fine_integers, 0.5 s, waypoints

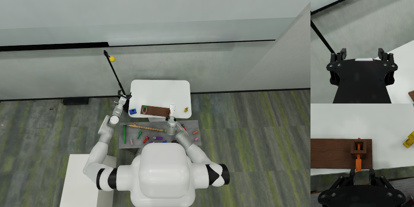R 428 -109 85, 56 -9 -83, -15 -99 0, 26. L 591 247 271, 95 -26 -16, -30 -89 -35, 71. Camera 37 14 1368, 38 0 -93, -4 -100 -2
42807,-10935,8500,29520,-2244,9086,2554,59087,24651,27105,-22378,7228,-19912,7060

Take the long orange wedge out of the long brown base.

45040,-10495,5444,29448,-2177,9073,2557,59087,24651,27105,-22378,7228,-19912,7060
